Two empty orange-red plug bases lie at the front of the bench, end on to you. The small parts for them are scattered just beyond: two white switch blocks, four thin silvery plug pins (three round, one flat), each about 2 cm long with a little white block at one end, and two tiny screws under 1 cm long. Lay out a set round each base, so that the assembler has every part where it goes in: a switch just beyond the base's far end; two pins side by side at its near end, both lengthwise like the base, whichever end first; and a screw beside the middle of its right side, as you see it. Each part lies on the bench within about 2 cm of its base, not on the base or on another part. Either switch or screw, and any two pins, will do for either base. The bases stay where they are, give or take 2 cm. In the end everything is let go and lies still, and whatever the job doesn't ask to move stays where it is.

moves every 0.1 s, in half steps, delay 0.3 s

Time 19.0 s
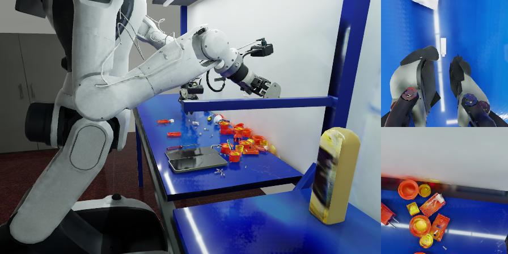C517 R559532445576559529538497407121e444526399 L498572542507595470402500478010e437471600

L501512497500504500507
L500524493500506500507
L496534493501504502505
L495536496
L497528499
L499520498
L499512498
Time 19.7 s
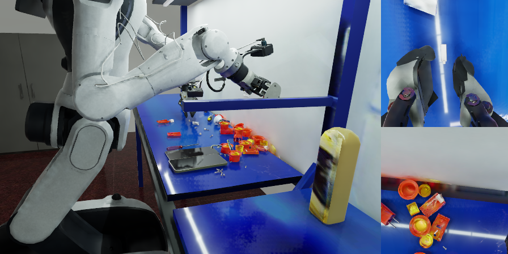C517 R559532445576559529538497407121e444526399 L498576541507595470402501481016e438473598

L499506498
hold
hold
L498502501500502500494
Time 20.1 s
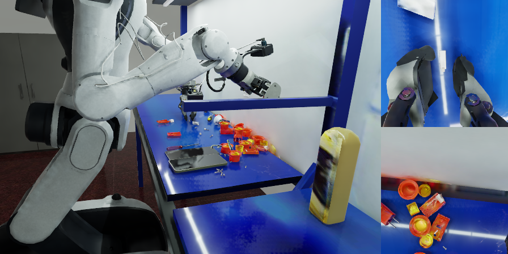C517 R559532445576559529538497407121e444526399 L498579541507595470402501481016e439474597

L498502501500502500494
L498502501500500500491
L498502501500500500493
L498502501500500500495
L498502501501500502495
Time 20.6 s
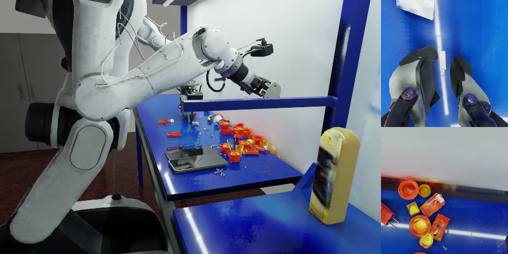C517 R559532445576559529538497407121e444526399 L498579541507595470402501481010e439475597

hold
hold
L499480498498500501504
L499458498
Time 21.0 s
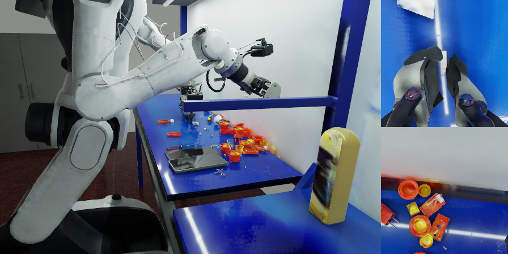C517 R559532445576559529538497407121e444526399 L498579541507595470402501481004e439474597

L503466501
L504486500
hold
hold
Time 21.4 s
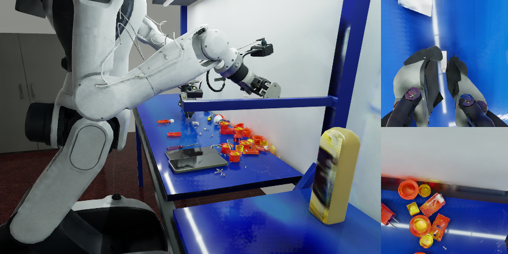C517 R559532445576559529538497407121e444526399 L497575541506595469402500481004e438473598

L489496498501486502500
L480496494500472504500
L465496489497460507500
L457494485495450508500
L451496486494446509500
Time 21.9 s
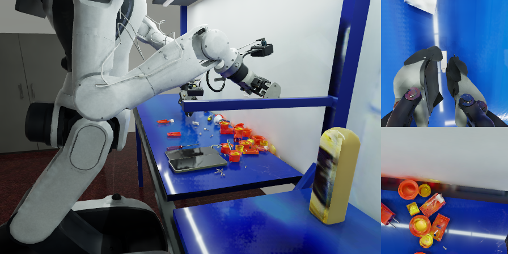C517 R559532445576559529538497407121e444526399 L497573541508595470403500474004e437472599

L451498484494446509500
L451500486494446509500
L451500484493446507500
L451500484492446505500
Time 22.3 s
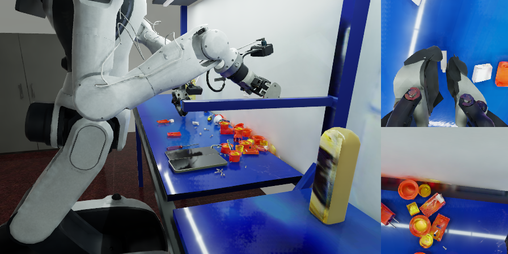C517 R559532445576559529538497407121e444526399 L489573539514595471419494441004e429472602

L450500482492446505500e450510503
L450502485492446505500e450510503
L450502485490446504500
L450502485489446502500
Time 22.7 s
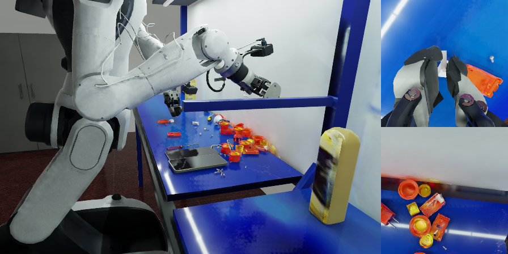C517 R559532445576559529538497407121e444526399 L481572536521594474449488415004e421472603

L450500485489446502500
L447500484489446502500
L447500484491446501500
L447502484491448501500
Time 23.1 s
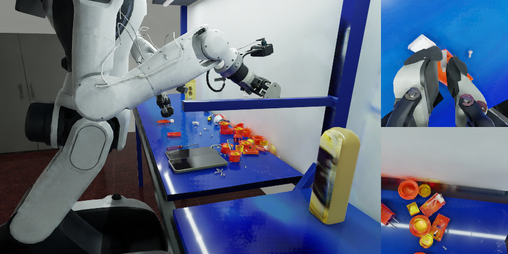C517 R559532445576559529538497407121e444526399 L472573534530593478487481403004e412474603

L447502484491448501500
L454506487493454500500
L461510484493464500500
L474510488494476499500
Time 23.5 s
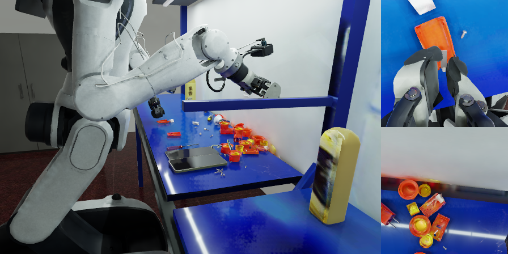C517 R559532445576559529538497407121e444526399 L463572532538591485525474407004e405476602

L481508493497484499500
L491516496498492501500
L496524498
L498522501
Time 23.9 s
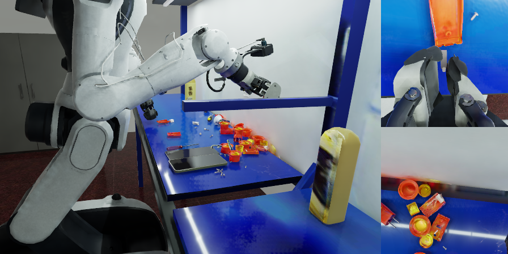C517 R559532445576559529538497407121e444526399 L457574530542590491545471416004e400480600

L497518499
L497510499
L497504499
hold
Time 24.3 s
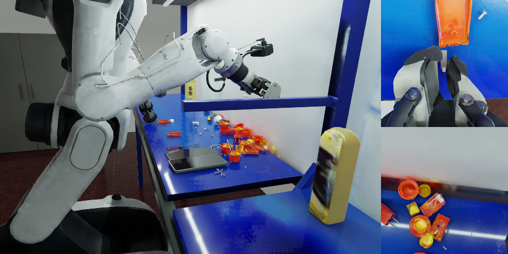C517 R559532445576559529538497407121e444526399 L457577530542590492547470417004e399482599

hold
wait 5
L500500500500500500514
L500500500500500500507
L500482500
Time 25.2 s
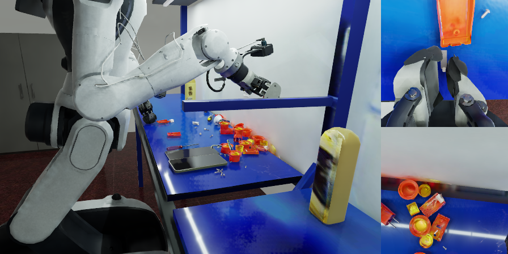C517 R559532445576559529538497407121e444526399 L456578530542590492547470417004e399483598

L500464500
L527466483499496498500
L551480465498492497500
L584488442497488495500
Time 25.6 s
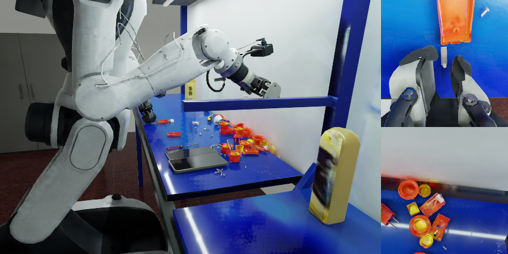C517 R559532445576559529538497407121e444526399 L456576530542591492547471417011e400483598

L597492433498486497500
L612490426500486496500
L614492430505486497500
L613492428507486500500e649536421
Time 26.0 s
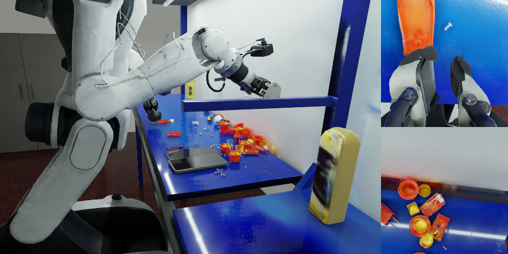C517 R559532445576559529538497407121e444526399 L463573524541591493553470420011e404489596

L610492427508484502500
L611492429512480504500
L607494427514478510500e619506381
L610492427514478515500e618484370
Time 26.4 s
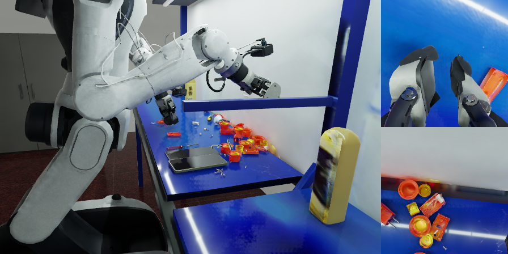C517 R559532445576559529538497407121e444526399 L485573508540592501564473428011e436500581

L615488431517476515500
L597488443516478514500
L581488453515482512500e574440386
L555494472511488510500e548448419
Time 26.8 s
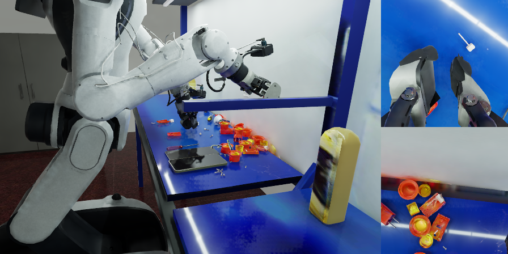C517 R559532445576559529538497407121e444526399 L504573494528595515577488437011e458501558

L541492483508492505500
L520496494
L508498497
hold
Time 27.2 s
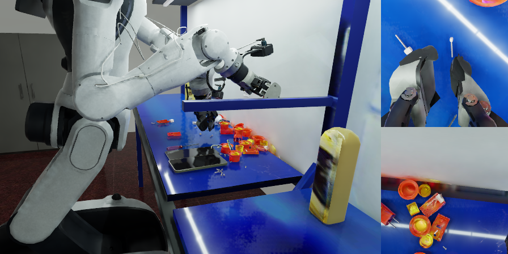C517 R559532445576559529538497407121e444526399 L517572485517595525584500446011e472492538

Le506490501
Le506490501
L503496501
L501496497
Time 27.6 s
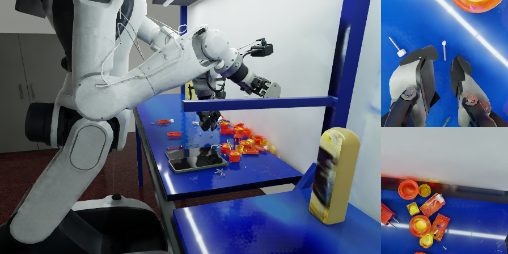C517 R559532445576559529538497407121e444526399 L518572485516595527585501447011e473491535

L501496497
L501496497
L501498497
L501498497
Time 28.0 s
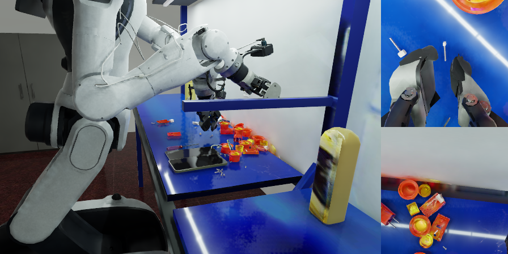C517 R559532445576559529538497407121e444526399 L518572485516595527585501447011e473490535

L501498497
L501498497
L501498497
L501498497
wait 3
L504510507500498500505
L509524513500494500505
L505534516500494500500
L500536512500494500500e509484492
L496528505e515474490
L508512509
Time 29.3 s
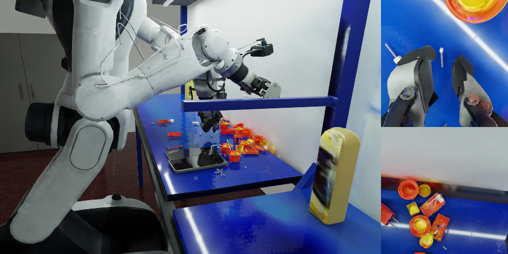C517 R559532445576559529538497407121e444526399 L520574486516595527585500448015e473490535

L504506507
L502504503
hold
hold
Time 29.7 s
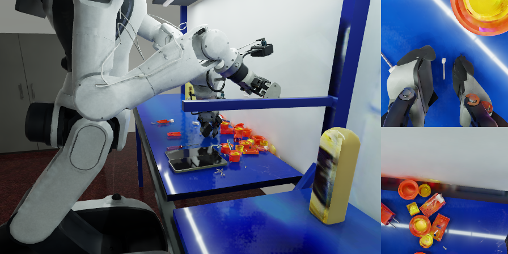C517 R559532445576559529538497407121e444526399 L519579486516595527586500450015e474488533

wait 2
L499502503501500502494
L499502503501500502494
L498502501500500500492
L497500499498500501493
